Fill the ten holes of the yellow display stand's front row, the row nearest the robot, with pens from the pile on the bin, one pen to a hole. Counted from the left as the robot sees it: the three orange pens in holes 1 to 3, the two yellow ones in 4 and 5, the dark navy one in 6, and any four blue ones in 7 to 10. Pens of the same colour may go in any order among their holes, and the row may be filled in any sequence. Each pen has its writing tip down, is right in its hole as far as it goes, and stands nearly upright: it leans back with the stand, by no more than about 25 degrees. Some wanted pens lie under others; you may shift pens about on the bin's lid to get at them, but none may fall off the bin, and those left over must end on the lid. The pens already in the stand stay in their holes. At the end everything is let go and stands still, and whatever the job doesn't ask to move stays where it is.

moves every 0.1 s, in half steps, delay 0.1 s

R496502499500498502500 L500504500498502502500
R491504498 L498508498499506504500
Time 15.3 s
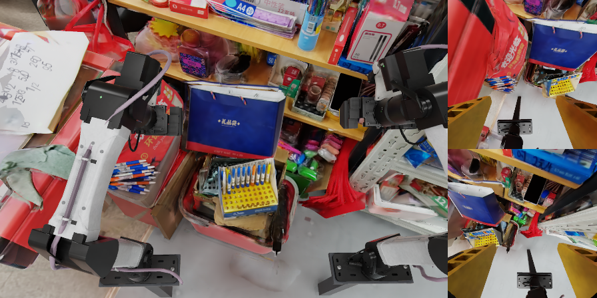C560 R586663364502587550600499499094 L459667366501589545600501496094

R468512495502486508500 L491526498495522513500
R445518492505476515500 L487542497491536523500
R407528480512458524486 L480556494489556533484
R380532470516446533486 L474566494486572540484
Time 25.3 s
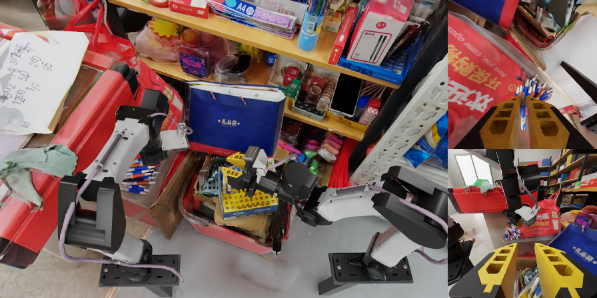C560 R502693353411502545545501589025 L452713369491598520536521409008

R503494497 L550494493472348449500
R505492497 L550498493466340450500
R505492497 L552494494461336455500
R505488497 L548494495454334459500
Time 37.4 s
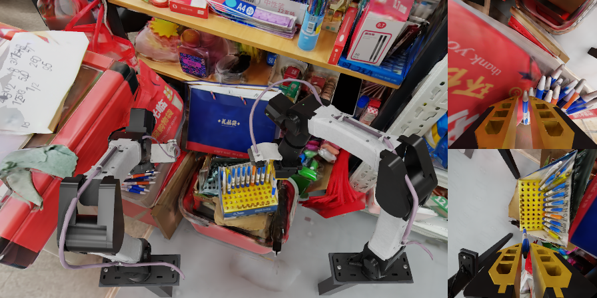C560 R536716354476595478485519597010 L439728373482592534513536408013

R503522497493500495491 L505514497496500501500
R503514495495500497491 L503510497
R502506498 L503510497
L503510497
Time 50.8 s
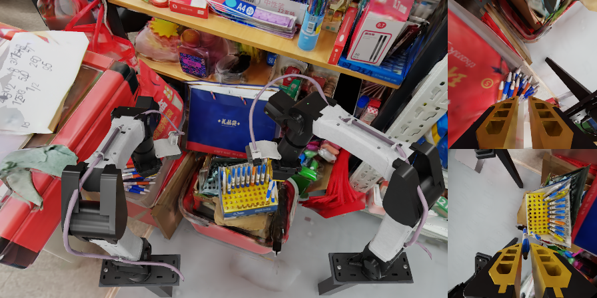C560 R532706349470592476488521597010 L446722360490599500534504406012

R516534500 L461502499502548516500
R519528494 L471498500503528512500
R517514494 L482492502504514507500
R515512495 L488490501505508505500
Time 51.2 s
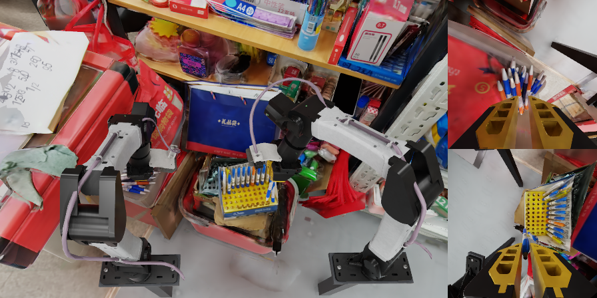C560 R532710350470592477484519597010 L441725359485599502509503400012

R515510495 L492490500505504505500
R513508495 L494490501507502505500
R513508495 L494490501507500505500
R513508495 L494488501507500505500
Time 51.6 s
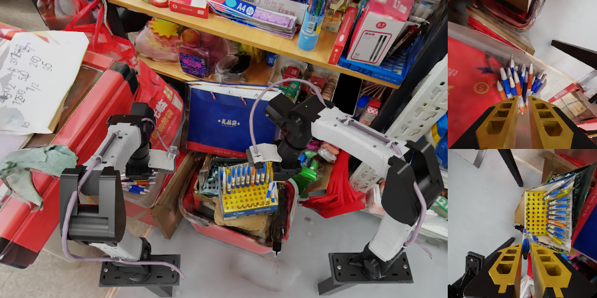C560 R533710350470592477484519597010 L440725359484599502507503400012

R512506497 L496490501505500503500
R505502497 L498494500
hold
R500496498
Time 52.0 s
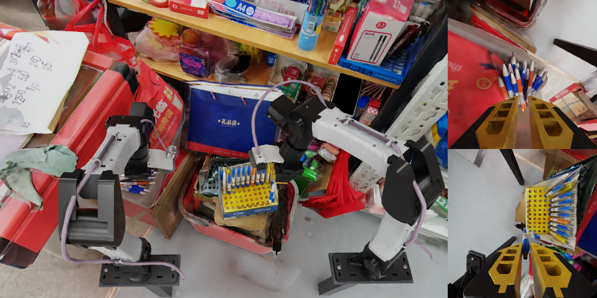C560 R534712349471592475484521597010 L439724359483598504507506400012

R500494498
R498494500
R498494500
R498494500
R498494500
R500496500
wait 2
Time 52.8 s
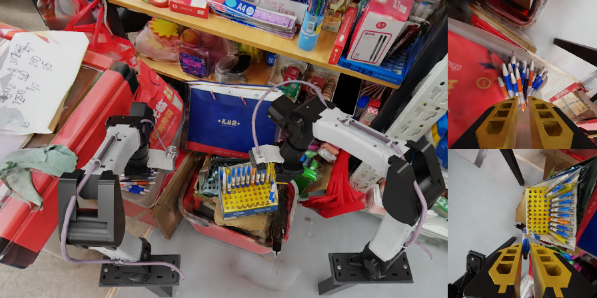C560 R534711349470592475484521597010 L439724359482598505507506400012

hold
hold
R498500500 L507506515503498497500
R498500498502500498491 L513512530505498493500
R494502501501500494491 L517522541506496490500
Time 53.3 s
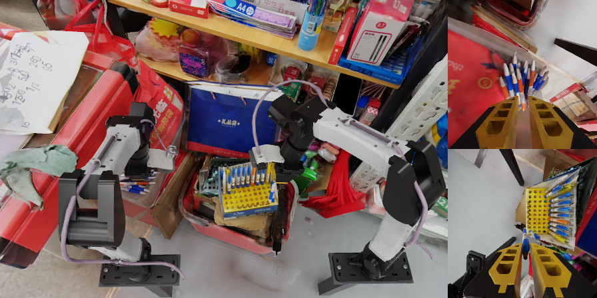C560 R534711349470592475484521597010 L439724361483598506507508401012

R493504504502500491491 L523534546504494489500
R492508512504500491491 L518532535500494490500
R488514519506500492491 L513526522498496492500
R486520522506500492491 L510512516501496494500
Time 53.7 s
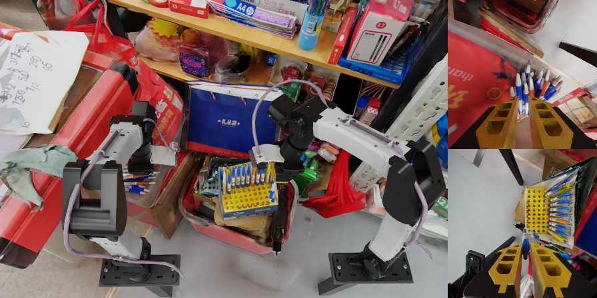C560 R535711350471593477484519597010 L441728365485599508508510401012

R486526522506500490491 L509508514501496494500
R488526519504500491491 L508508508
R487522517505500493491 L508508508
R489516513503500493491 L508508508
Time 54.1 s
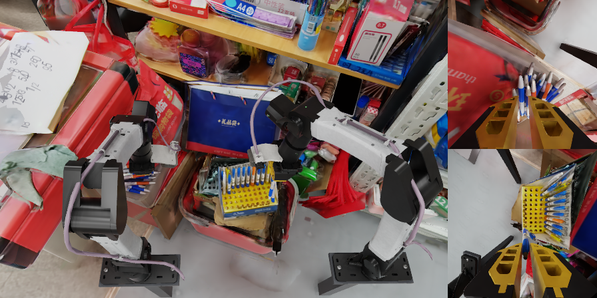C560 R534713352472594479484517597010 L441728366486599509509511401012

R490514510501500494491 L508508508
R490514508501500494491 L506506509
R489514507501500494491 L504500509
R489512507501500494491 L502496510
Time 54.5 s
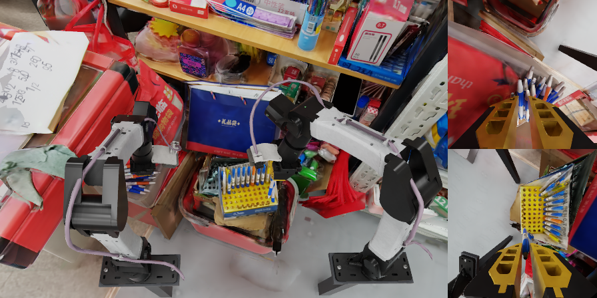C560 R534713353472594480484517597010 L442730366487599508510509401012

R489512507501500494491 L502496508
R493510506
R497506505
hold
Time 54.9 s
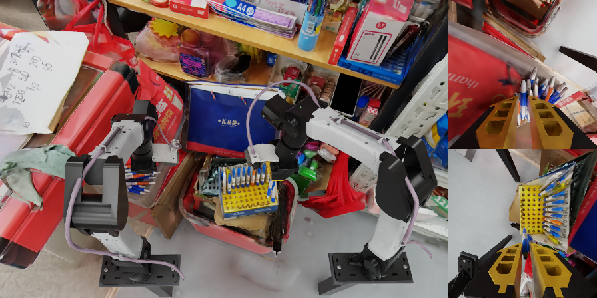C560 R533715353474594480485517597010 L442729367488599508510510401012

hold
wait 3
R500500498 L504500501
R500498498 L511502502
R499500496 L517504502500502500500
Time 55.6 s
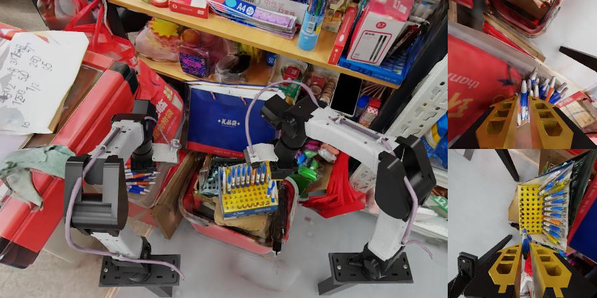C560 R533715354475595480485517597010 L442729368488599508511510401012

R500500498 L525506503502504500500
R499512496496500499491 L521504503
R501522496493500495491 L518504500
R501532496488500494491 L509508496
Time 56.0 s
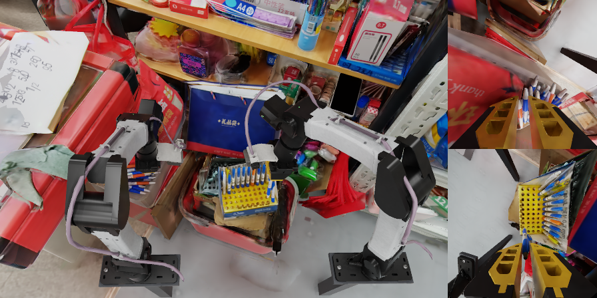C560 R533716353475595479485517597010 L446730369488599510509511401012

R501534496488500494491 L505512495496500499500
R501522496493500495491 L503514493494500501500
R502510498 L502518491492500500500
L501512494
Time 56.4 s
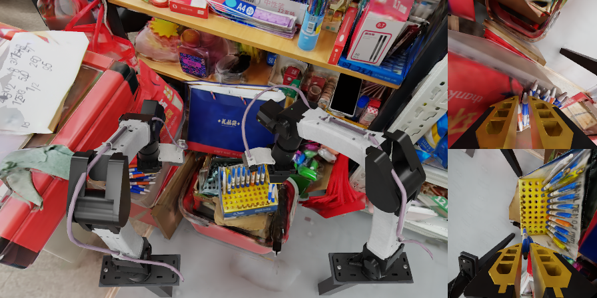C560 R533721353479594475486523596010 L446731368488599508509509401012

L501506494
L501502496
L501502496
L501502496
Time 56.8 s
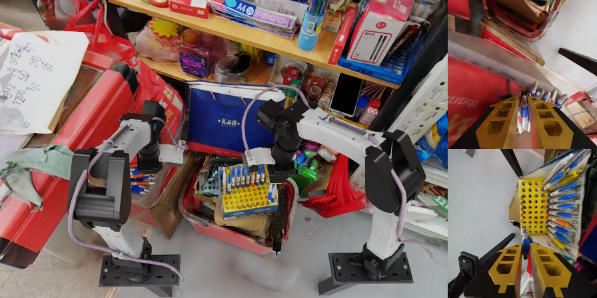C560 R533721353479594475486523596010 L446732368488599507509508401012

L501502496
L501502496
L501502496
L501500496
L499502496
hold
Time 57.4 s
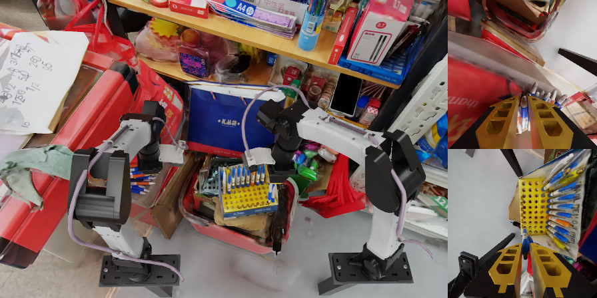C560 R533721353479594475486523596010 L447732368489599507509508401012

hold
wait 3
R500504498498500500507 L499500496498500502493
R498508498 L499500496498500502493
R498518498496500499500
